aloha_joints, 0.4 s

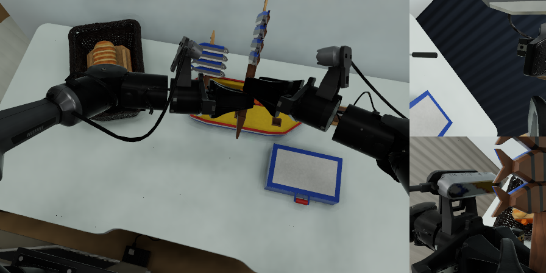R joints 7 101 -64 -84 -59 104, 394 -40 373, 33 91 -24, 58 -40 -71, 45. L joints -21 108 -68 79 -57 -105, 378 -22 347, 24 -96 -15, -60 -27 76, 14. Camera 116 -16 823, 36 8 -93, 23 -97 0
[-0.361, 1.881, -1.183, 1.384, -0.999, -1.827, 0.14, 0.124, 1.761, -1.110, -1.474, -1.038, 1.814, 0.45]

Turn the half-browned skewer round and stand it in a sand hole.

[-0.361, 1.881, -1.183, 1.384, -0.999, -1.827, 0.00, 0.166, 1.791, -1.150, -1.448, -0.972, 1.820, 0.46]
